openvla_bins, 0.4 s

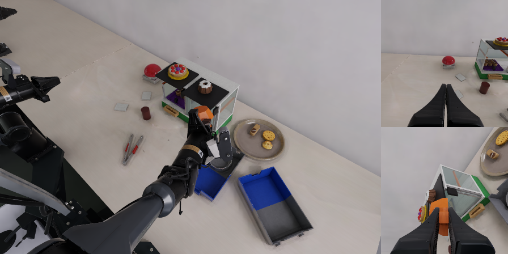R 49 -6 601, 33 -53 78, 22 85 48, 12. L -459 -157 710, 60 -46 66, 79 49 -38, 0. Camera 698, 0 -63 -78

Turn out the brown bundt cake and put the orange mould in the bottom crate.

132 169 143 99 118 143 0 128 128 128 128 128 128 0
